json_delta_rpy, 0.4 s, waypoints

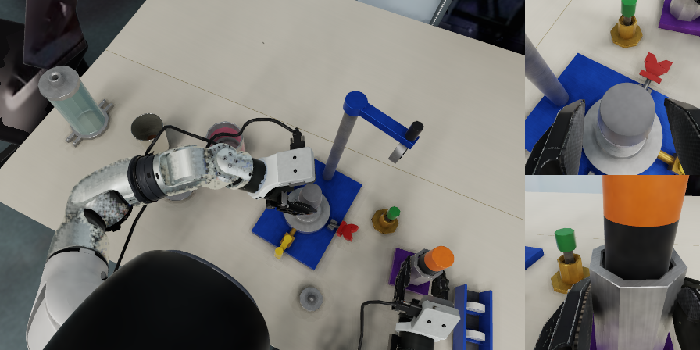R 328 -202 58, 96 27 -4, 27 -96 0, 45. L 328 13 102, 40 -70 -59, -86 -50 1, 52. Camera 92 -37 697, 34 21 -92, 52 -85 0

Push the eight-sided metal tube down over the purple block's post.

{"right": {"position": {"x": -0.2, "y": 1.1, "z": -1.8}, "rotation": {"roll": 0.0, "pitch": 0.4, "yaw": 0.3}, "grip": 0.37}, "left": {"position": {"x": 0.1, "y": -1.4, "z": 0.3}, "rotation": {"roll": 0.0, "pitch": -0.1, "yaw": -0.3}, "grip": 0.61}}
